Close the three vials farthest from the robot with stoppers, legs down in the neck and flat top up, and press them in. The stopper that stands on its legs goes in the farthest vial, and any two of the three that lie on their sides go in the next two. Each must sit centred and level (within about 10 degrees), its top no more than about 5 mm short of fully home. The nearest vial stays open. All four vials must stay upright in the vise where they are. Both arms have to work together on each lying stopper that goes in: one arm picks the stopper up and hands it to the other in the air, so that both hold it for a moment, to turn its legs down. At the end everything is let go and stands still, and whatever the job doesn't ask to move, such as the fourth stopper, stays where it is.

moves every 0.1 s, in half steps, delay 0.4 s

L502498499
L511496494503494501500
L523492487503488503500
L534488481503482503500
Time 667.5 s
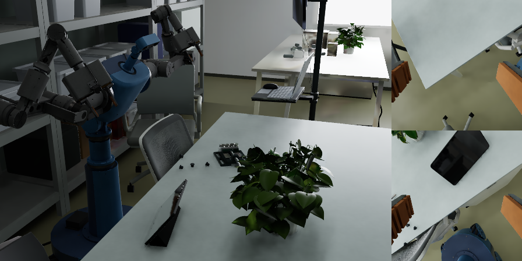C520 R427611593553582479425534444068 L504611825551582476425529441068

L544488475505478502500
L556488467507476502500
L567492456507474502500
L577498442508474499500
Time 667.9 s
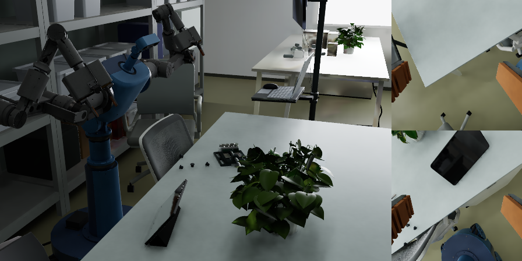C520 R427611593553582479425534444068 L508609823551584481429528435068

L584508427512476498500
L587520411511478496500
L589538393511482494500
L585554377512488491500
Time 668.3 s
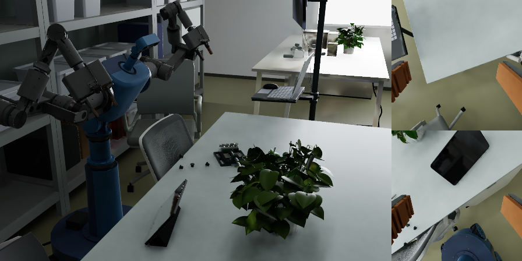C520 R427611593553582479425534444068 L519607816552585492442529424068

L577576361507494491500
L562596345505500492500
L539614334502504493500
L516632322499510496500
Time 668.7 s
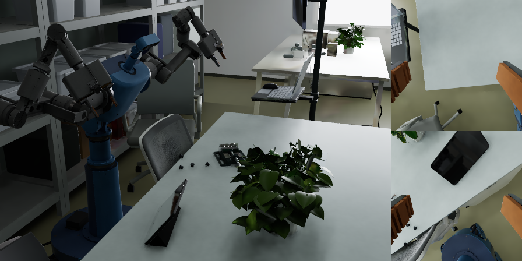C520 R427611593553582479425534444068 L540614793555583509458537417068

L488644317495514498500
L457646320490516502500
L428648322487520505500
L404640331481520507500
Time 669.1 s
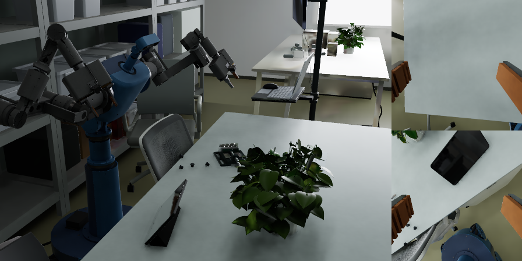C520 R427611593553582479425534444068 L551637760560580509460539417068

L382628341481518511500
L369612356480518514500
L362592374480518514500
L365570392480516514500
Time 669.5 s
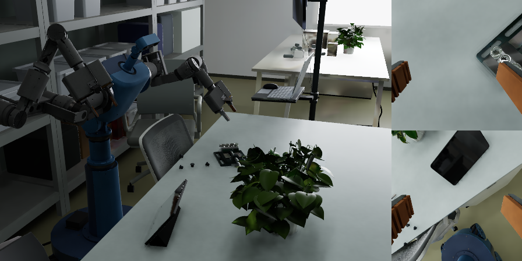C520 R427611593553582479425534444068 L541664727559581496452531418068

L376552411481512513500
L396536432485510512500
L418524451489508510500
L448512470494506507500
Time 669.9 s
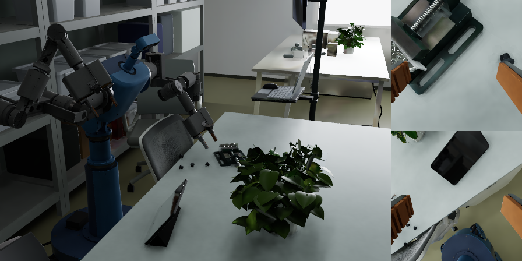C520 R427611593553582479425534444068 L516686699549584478441514420068

L476504486
L490500495
L492498496
L492498495
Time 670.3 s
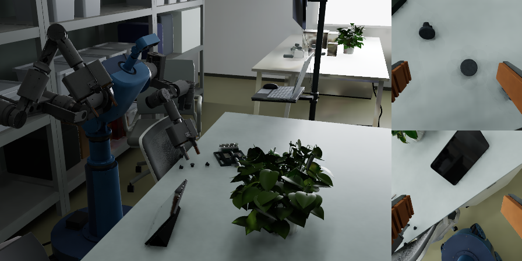C520 R427611593553582479425534444068 L498693687542585468437502422068

L492498496
L492500496
L495500498
L497498499
L499500498
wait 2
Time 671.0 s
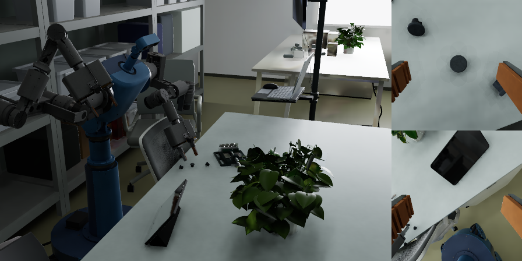C520 R427611593553582479425534444068 L496693685541585467436501423068

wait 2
L501504497500500500460
L502510495500500500460
L502512495500500500484
L501510497
L503508497
L503508497
L501508496
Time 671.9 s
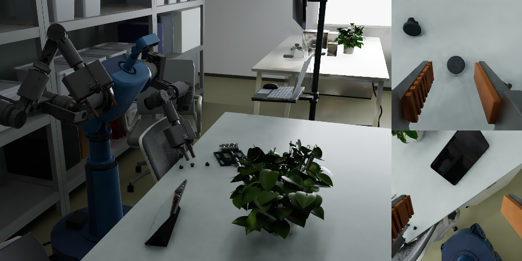C520 R427611593553582479425534444068 L496695685541585467436500423030

L501508497
L503506497
L503506497
L501506497
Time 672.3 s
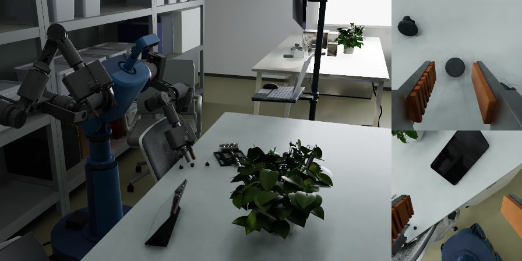C520 R427611593553582479425534444068 L496696684541585467436500423028

L502504499
L502504499
L501504497
L501504497
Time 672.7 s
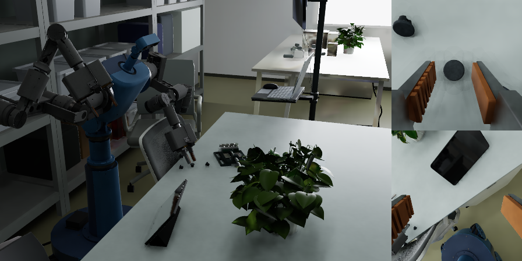C520 R427611593553582479425534444068 L497698683541585467436500423028

L502504499
L502504499
L501504497
L501504497
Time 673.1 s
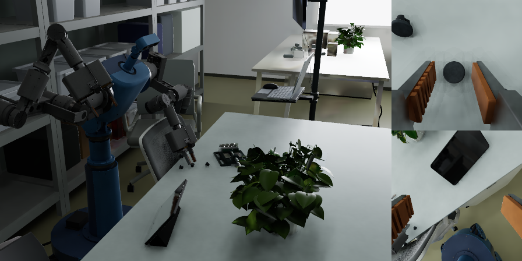C520 R427611593553582479425534444068 L497699683541585467436500423028

L502504499
L502504499
L502504499
hold
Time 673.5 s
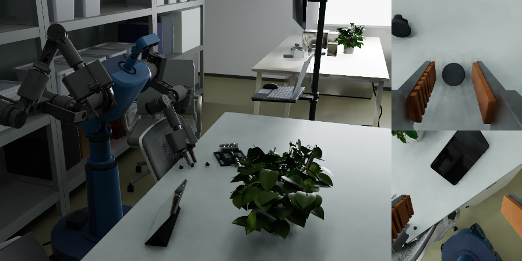C520 R427611593553582479425534444068 L498699683541585467436500423028

hold
hold
hold
L500500500500500500484
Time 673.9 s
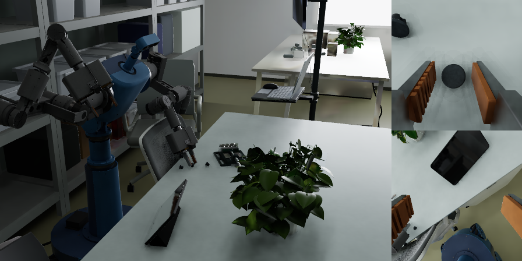C520 R427611593553582479425534444068 L498700683540585467436500423028

L500500500500500500484
L500500500500500500495
hold
hold
hold
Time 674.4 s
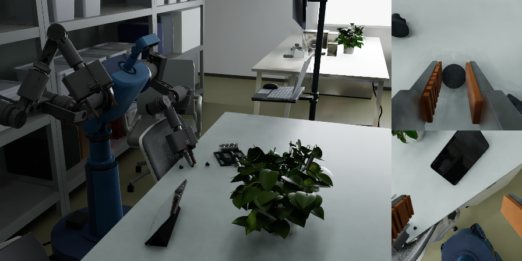C520 R427611593553582479425534444068 L498700683540585467436500423017

L500492500500500500507
L500484500
L500462500
L500440500
L502432499
L500432500
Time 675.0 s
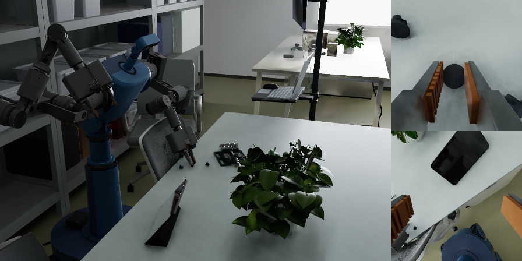C520 R427611593553582479425534444068 L498699683540585467436500423016

L500464500
L500490500
hold
hold
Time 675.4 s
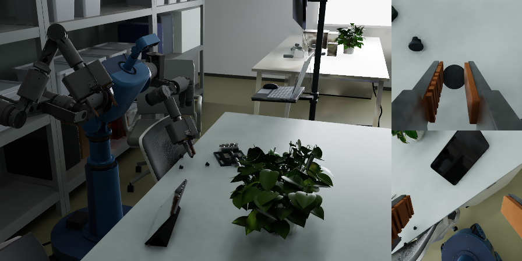C520 R427611593553582479425534444068 L498687682540585466436500423016

hold
L530500512500484500500
L605498553500450500500
L675496604503414501500
L690490639502398499500
L656486641499406498500
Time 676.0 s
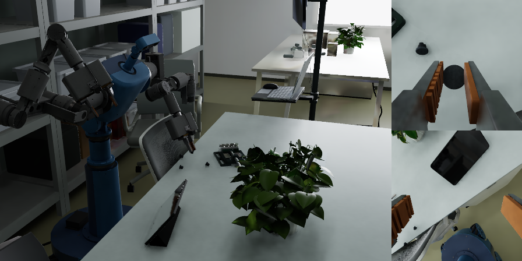C520 R427611593553582479425534444068 L499684683541585467438500422016

L597490601499436498500
L533496537500478500500
L505498507
hold
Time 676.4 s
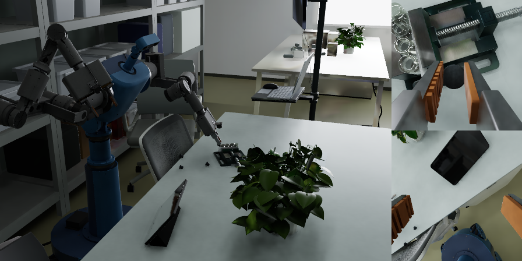C520 R427611593553582479425534444068 L532682706552585498496500400016

hold
hold
L518504504500498500500
L552512513500494500500
